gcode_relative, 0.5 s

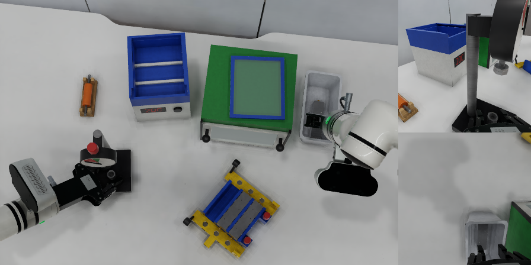R 477 -202 96, 41 -1 -91, 2 100 -1, 27. L 332 213 29, 58 -64 -50, -74 -67 0, 32. Camera 115 3 1025, 31 4 -95, 12 -99 0

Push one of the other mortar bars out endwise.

T1 G91 G1 X0.0 Y0.0 Z0.0 A0.0 B0.0 C0.0 S26.4
T2 G91 G1 X-24.3 Y19.3 Z23.0 A-3.1 B4.4 C5.8 S33.3
